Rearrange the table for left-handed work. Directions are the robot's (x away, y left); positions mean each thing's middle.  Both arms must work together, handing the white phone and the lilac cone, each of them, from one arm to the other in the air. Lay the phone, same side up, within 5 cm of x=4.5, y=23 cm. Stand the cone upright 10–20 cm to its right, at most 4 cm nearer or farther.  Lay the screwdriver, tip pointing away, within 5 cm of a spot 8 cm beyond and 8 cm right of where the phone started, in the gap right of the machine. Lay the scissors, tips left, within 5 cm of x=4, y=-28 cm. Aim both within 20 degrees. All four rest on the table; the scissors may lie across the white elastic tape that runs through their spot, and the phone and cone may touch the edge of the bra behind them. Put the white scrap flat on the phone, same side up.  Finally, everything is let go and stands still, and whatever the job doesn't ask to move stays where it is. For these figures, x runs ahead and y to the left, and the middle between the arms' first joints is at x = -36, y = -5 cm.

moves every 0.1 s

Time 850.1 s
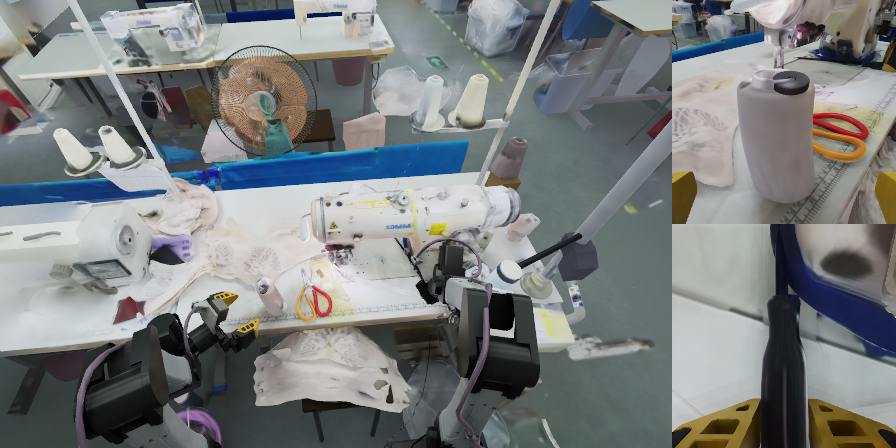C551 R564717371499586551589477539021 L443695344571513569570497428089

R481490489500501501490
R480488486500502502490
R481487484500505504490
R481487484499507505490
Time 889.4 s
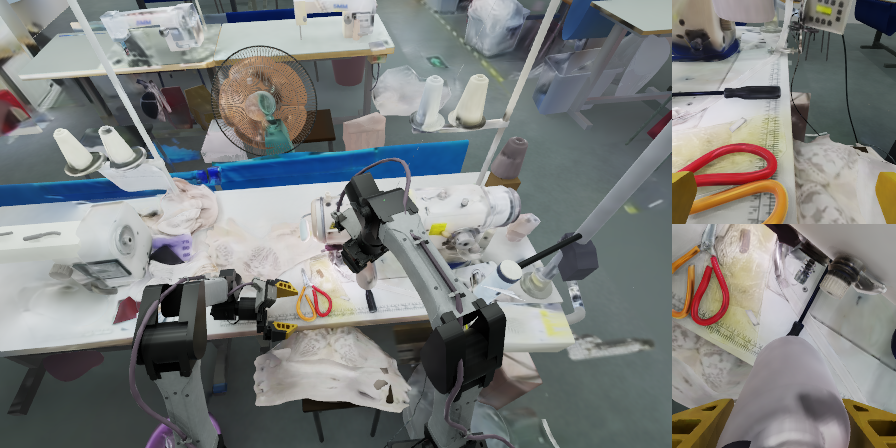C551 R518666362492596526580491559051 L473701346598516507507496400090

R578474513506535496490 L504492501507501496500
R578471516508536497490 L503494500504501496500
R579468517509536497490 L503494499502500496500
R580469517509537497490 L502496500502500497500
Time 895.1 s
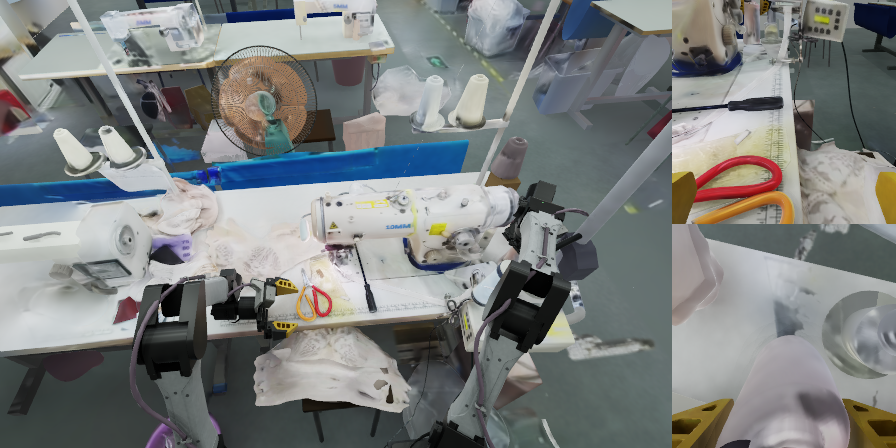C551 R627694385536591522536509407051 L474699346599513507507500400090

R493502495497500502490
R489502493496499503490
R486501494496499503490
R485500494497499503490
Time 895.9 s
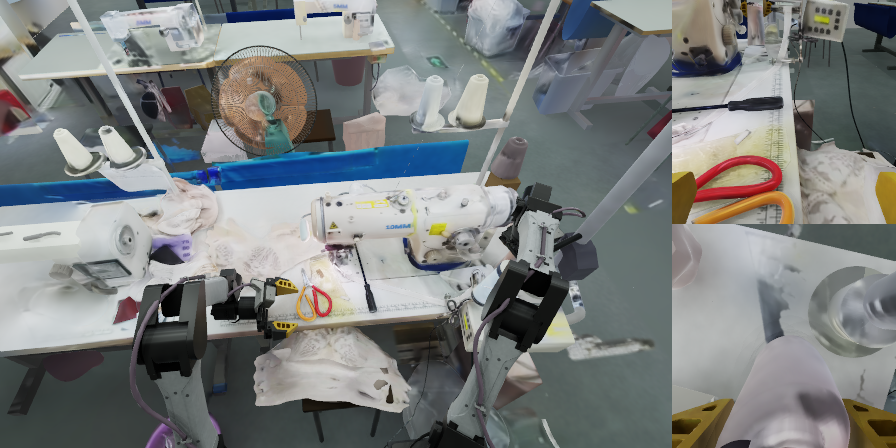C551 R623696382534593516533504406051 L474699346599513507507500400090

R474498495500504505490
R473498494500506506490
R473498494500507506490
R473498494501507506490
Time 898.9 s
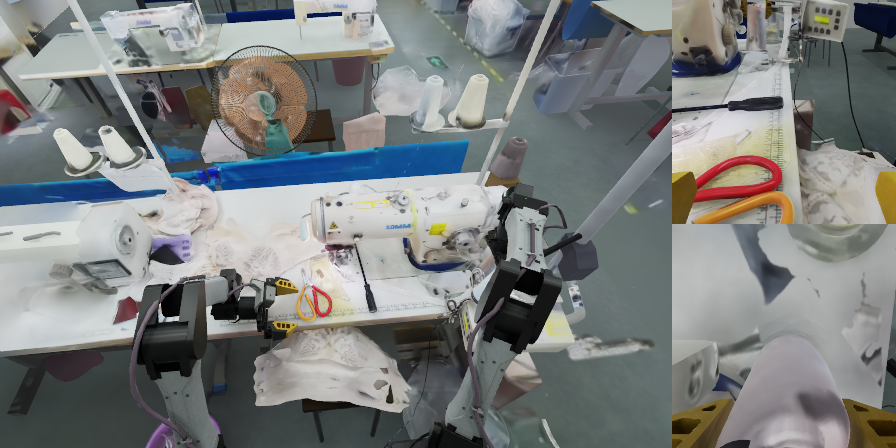C551 R609695377522597510508509401051 L474699346599513507507500400090

R487500490503515504490
R488502490503515503490
R490504492501515504490
R490505492500515505490
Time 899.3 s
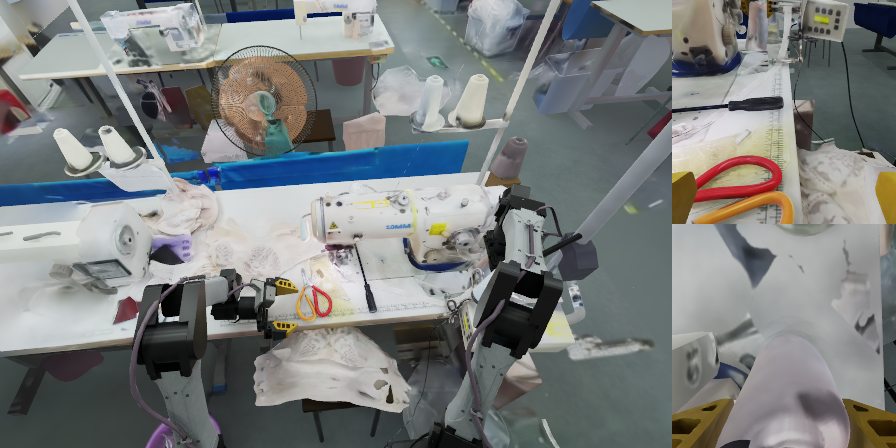C551 R605694375520597511494512401051 L474699346599513507507500400090

R494506493499511504490
R497505496499507503490
R502499499498496498490
R508493501496486494490
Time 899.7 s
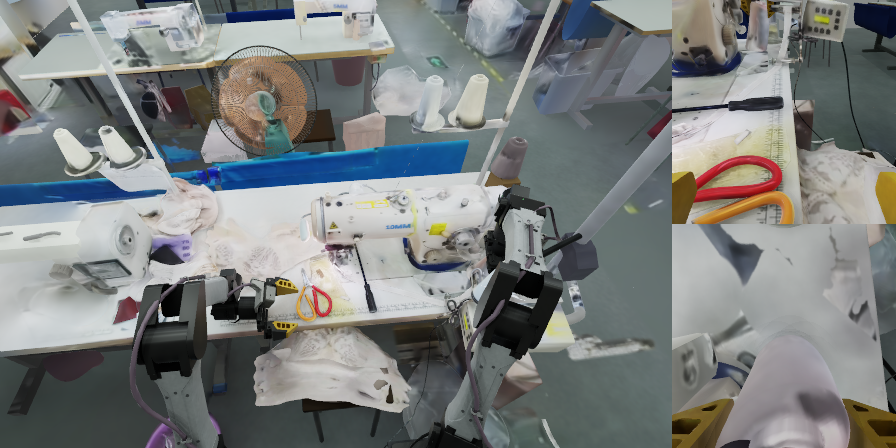C551 R604693374518598509489511401051 L474699346599513507507500400090

R511481503495475489490
R514470505494467485490
R510462504494461483490
R506455502494459482490
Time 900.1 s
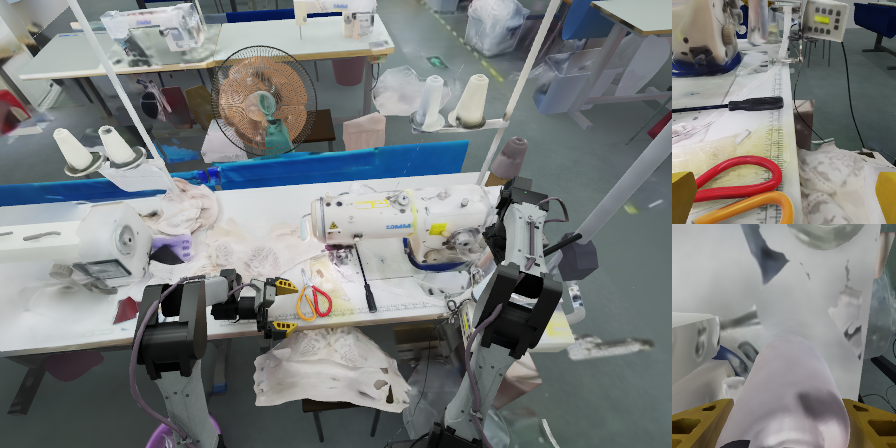C551 R604686375523597511519507402051 L474699346599513507507500400090

R499449500494457482490
R494444500495457482490
R486445500495457484490
R481449500495457485490
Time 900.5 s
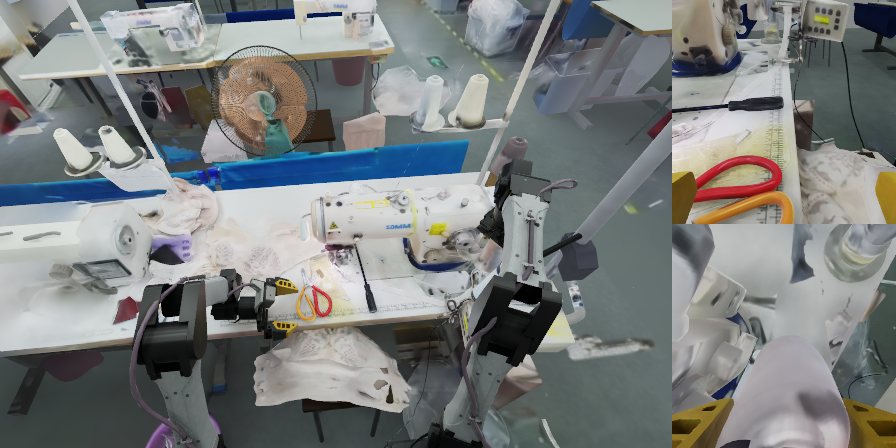C551 R599670374528594519559499419051 L474699346599513507507500400090

R474455499495456487490
R469460498495456489490
R464468496495458491490
R461474497496460493490
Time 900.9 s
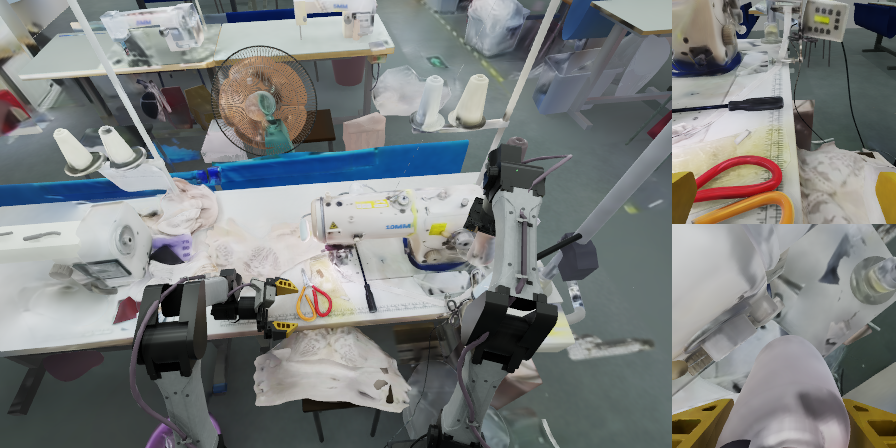C551 R587658372525593526587490451051 L474699346599513507507500400090

R454483494496459495490
R448490492496458497490
R441500488495457498490
R438509487494457499490
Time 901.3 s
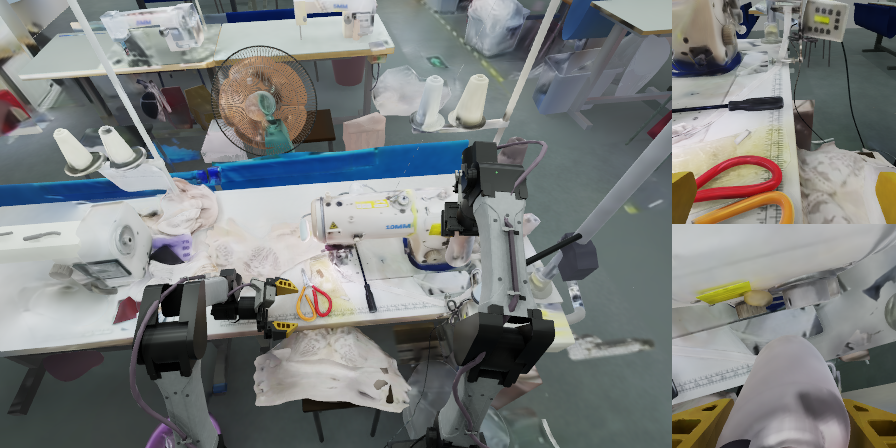C551 R568653368515594532599488491051 L474699346599513507507500400090

R436517487494457500490
R435522488494457501490
R434525487495457501490
R434526486496457501490
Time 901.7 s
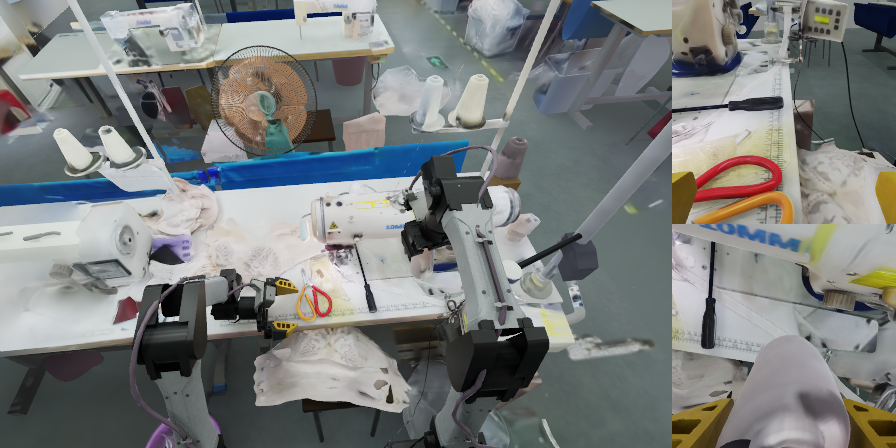C551 R546658363499595530593490535051 L474699346599513507507500400090

R434527485496458501490
R434528484496458501490
R435530484497458501490
R435532483497458501490
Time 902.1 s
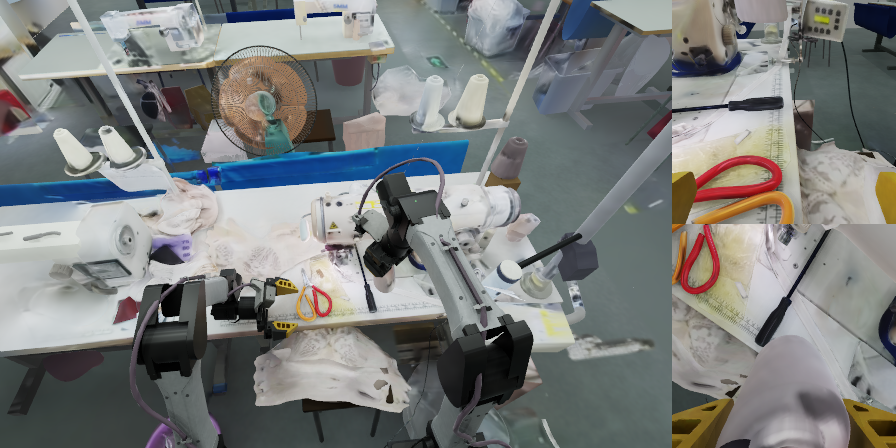C551 R523665358485596523570494572051 L474699346599513507507500400090

R436532483498458501490
R436533483498458500490
R437536483497457499490
R437542483495457498490
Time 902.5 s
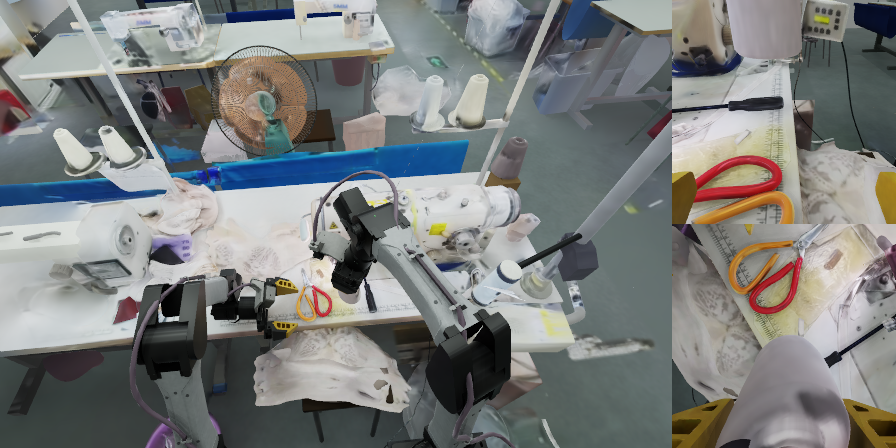C551 R502671351475596515533493594051 L474699346599513507507500400090

R443543486495461498490
R447538489497464499490
R465523497499475500490 L509499501
R481514503500485501490 L519498502
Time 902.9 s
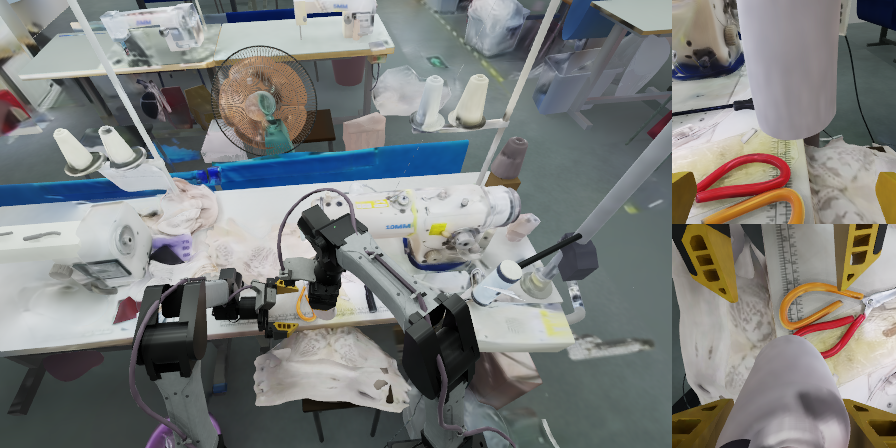C551 R488679345474597503500497600051 L475701347599513508507511401090

R492509507500493501490 L527493499492500499500
R496510507500496501490 L530490497482500499500
R496510507 L527494496477499499500
R496511506 L524498498478498500500
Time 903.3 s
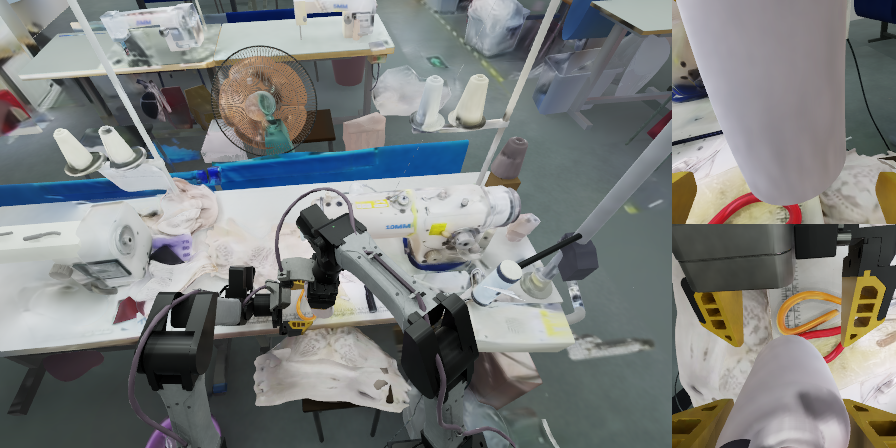C551 R486679346473596503496496600051 L484699348599511507505514401090

R498511504 L520497499482498500500
R498508503 L518495501485497501500
R499503502 L511497501488497501500
L506499501491498501500
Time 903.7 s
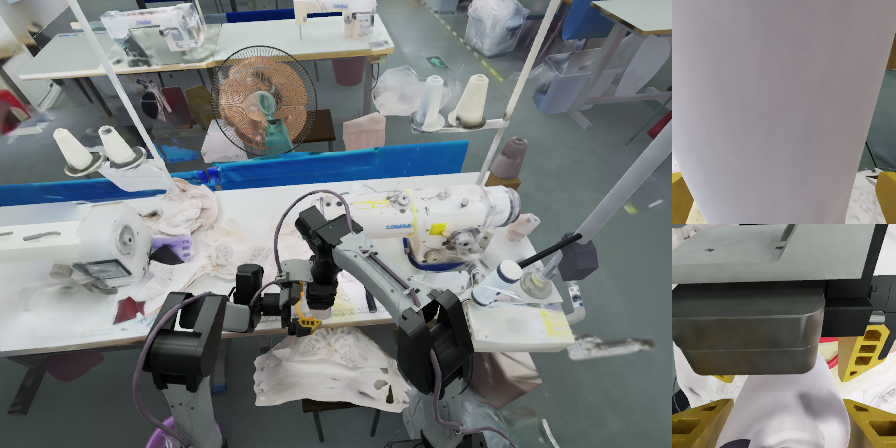C551 R486681347473596502495497600051 L489698347599512506506502400090

L502498502495498501500
L502498502
L502498502
L502498502
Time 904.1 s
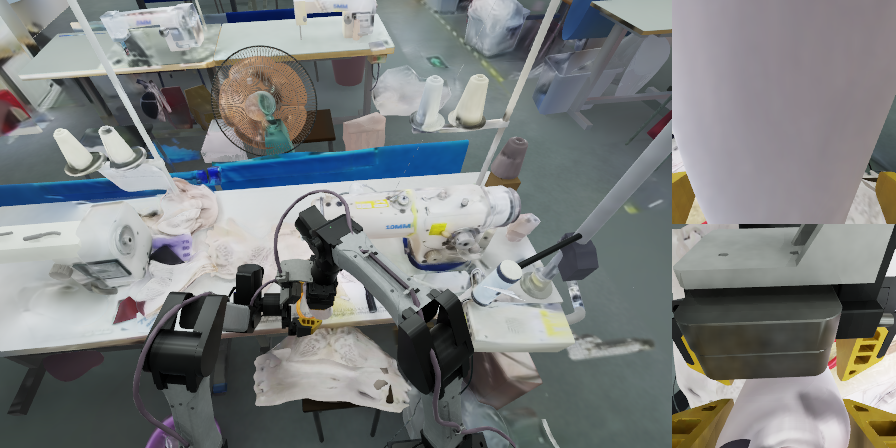C551 R485682347473596502495497600051 L489698347599512507507498400090

L502497502
L502497501
L501497501
L500497501
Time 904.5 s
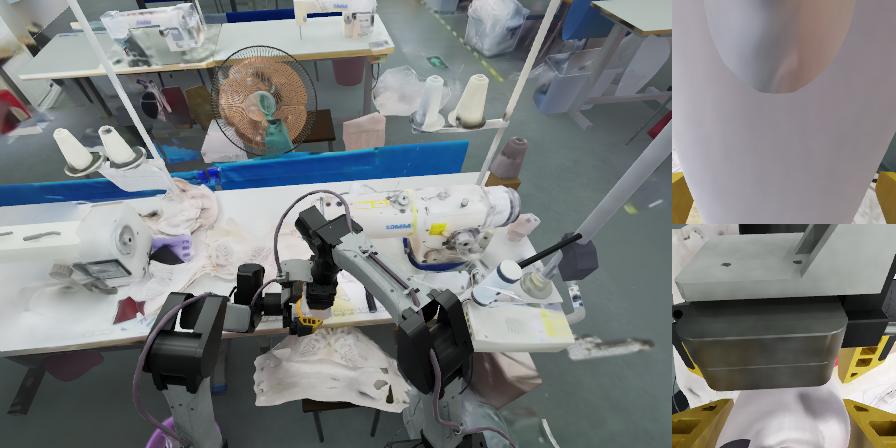C551 R485682347473596502495497600051 L489698348599513507507498400090

hold
hold
hold
hold
L500500500501500500460
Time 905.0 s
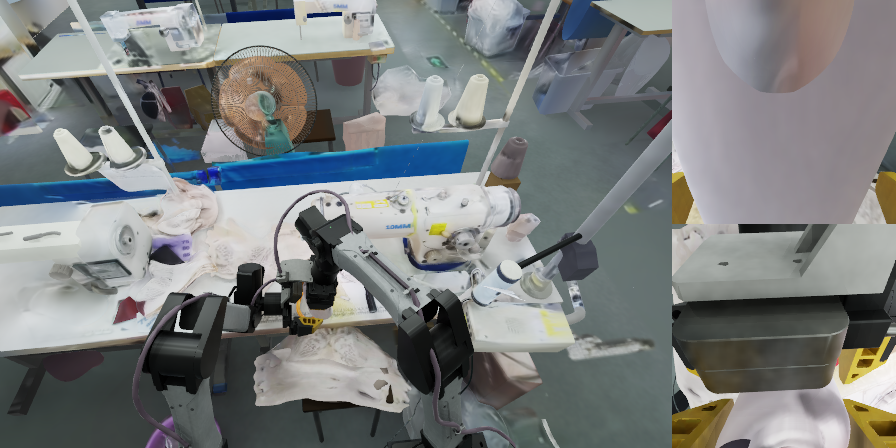C551 R485682347473596502495497600051 L489698348599513507507499400079

L500500500501500500460
L500500500501500500472
L500500501501500500483
L500500501501500500483
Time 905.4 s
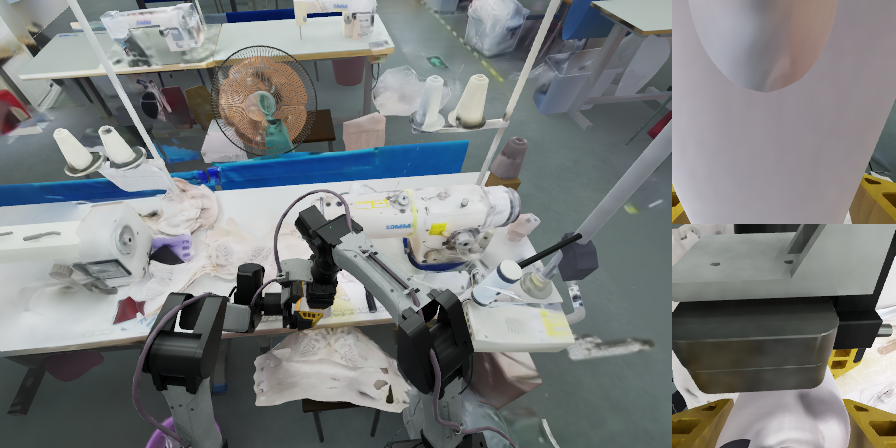C551 R485682347473596502495496600051 L489697347599513507507499400058

L500500501501500500483
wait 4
R500500499499500500540
R500500499499500500540
R501501500499501499526
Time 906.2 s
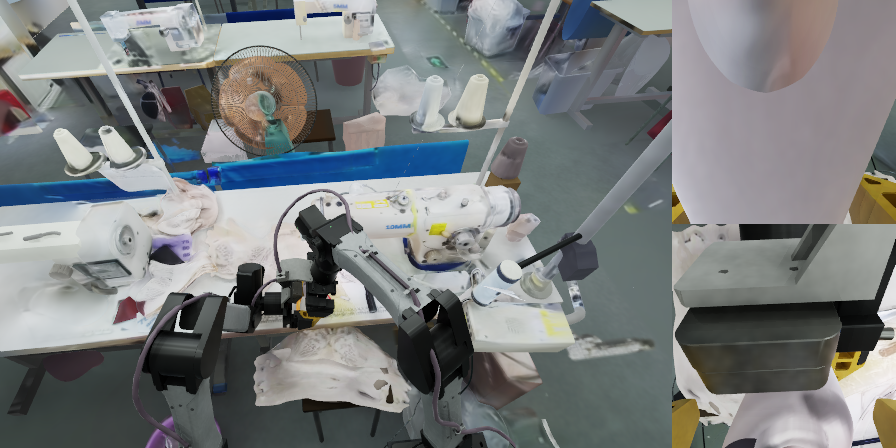C551 R485681347472596501494497600090 L489697348599513508508500400058

R502502500
R501502501
R501501501
hold
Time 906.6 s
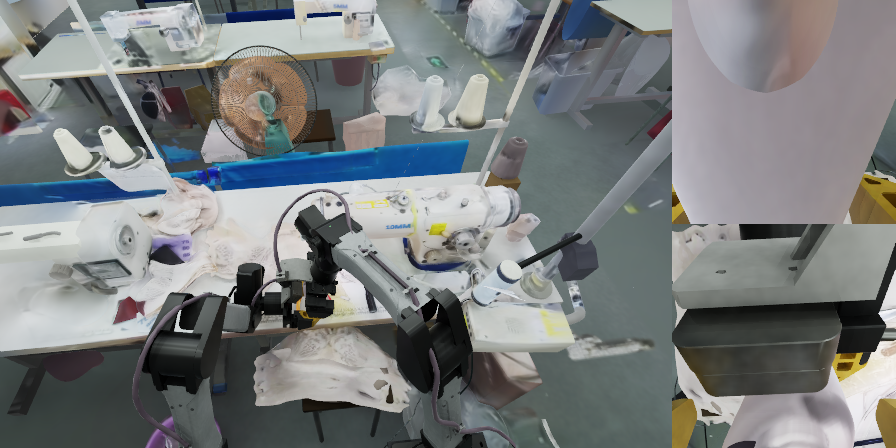C551 R485681347472596501495498600092 L489697348599513508508500400058

hold
R508490501
R514479502
R519470506503502501500 L482503500499499499490
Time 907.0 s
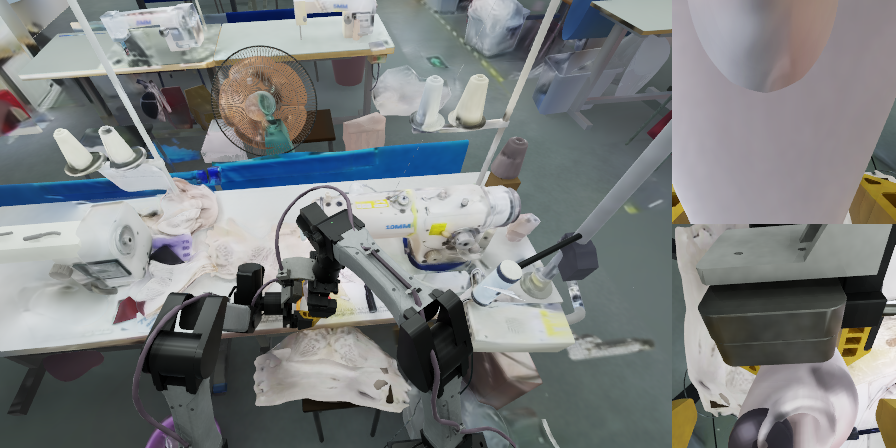C551 R488678346474597499497500600092 L489698347599513507508498400058

R522465511505503502500 L464506501499498499490
R532462512507510503500 L449506511504488499490
R541457514511517505500 L444501523515480500490
R546464513514526506500 L447510517504473499490
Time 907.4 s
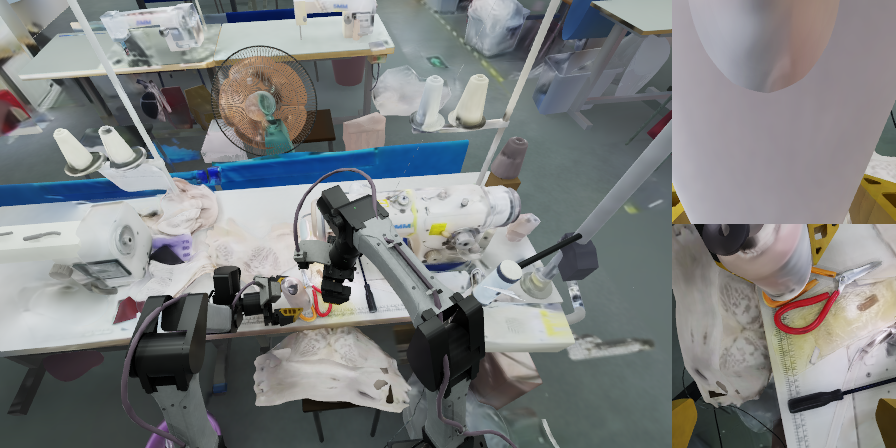C551 R497669351472596508510494599092 L474698353597511523522513403058

R546474511515532507500 L451521511487468496490
R543493506512536506500 L458529511479469494490
R542507505509538505500 L463532513477471493490
R541516505509540505500 L473531511483479495490
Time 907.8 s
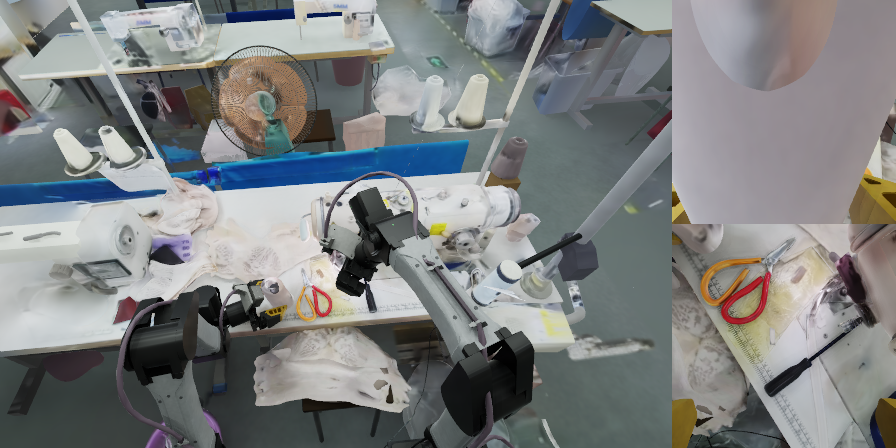C551 R509666356472589534544480587092 L462702356588509547546508412058

R541517505510541506500 L480529508487485496490
R541519504510541506500 L487527504490490497490
R542520504510542506500 L490524502492492498490
R542522505511542506500 L492517501494494499490
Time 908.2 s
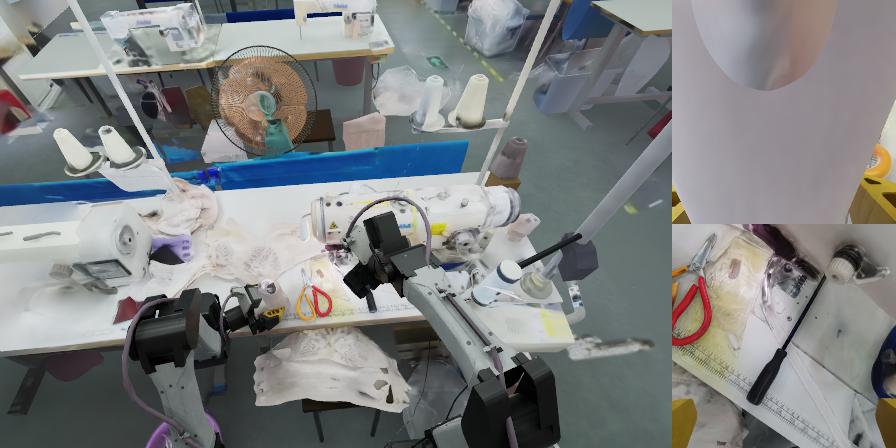C551 R519673360482582555575476561092 L459708357585511552552501415058

R543524505511543505500 L492512502496494499490
R543525504512543505500 L492508502497495500490
R543525504512543505500 L493509501496495500490
R544525503513543505500 L493509501496495500490
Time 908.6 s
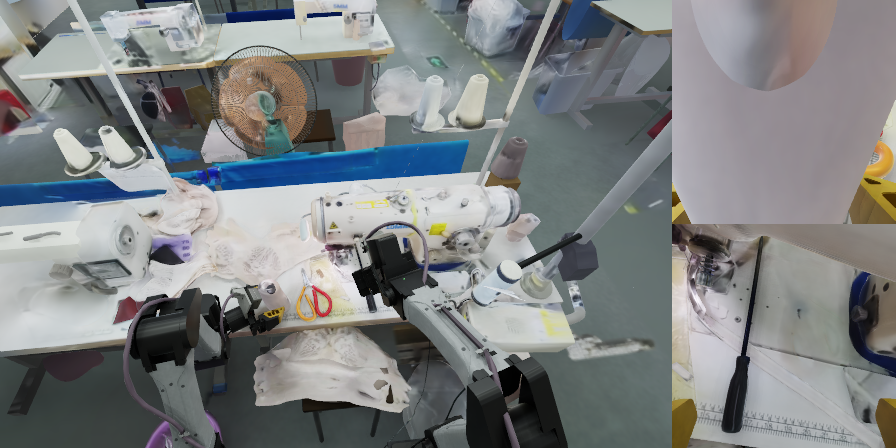C551 R528682364502574568594476523092 L459709357584511553553501415058

R544525504514544504500 L493508502496495500490
R544529503513544504500 L494507501496496500490
R545534502512544503500 L497506499497497499490
R546535500513544503500 L499504499
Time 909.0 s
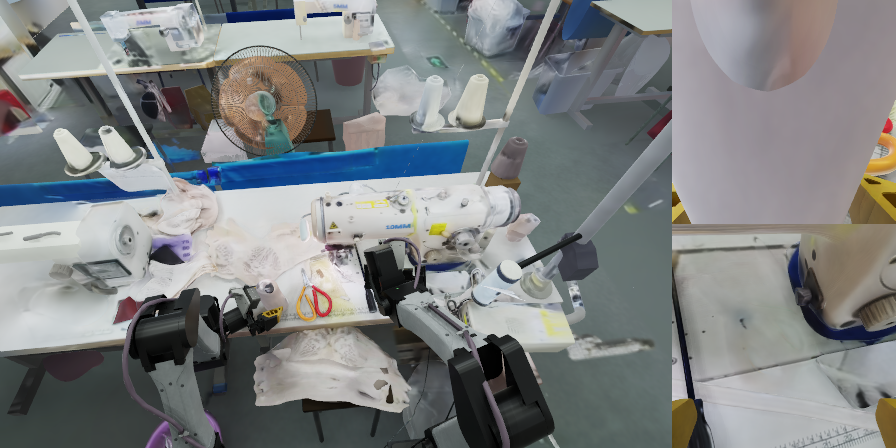C551 R538691368527565571596481480092 L457711357582512556556499417058

R547532500514544503500 L500502499
R548531499514545502500
R548529498516545502500
R545524501518544502500
